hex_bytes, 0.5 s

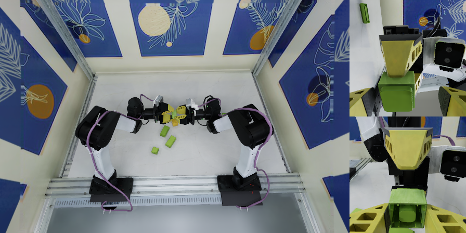R -4 697 423, -100 3 1, 1 3 100, 31. L -20 688 424, 100 1 0, 1 -100 1, 63. Camera 851, -1 86 51, 100 1 0

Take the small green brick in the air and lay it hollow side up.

8A58566AE81647D7BBC657DA81B664B5F74F87C517
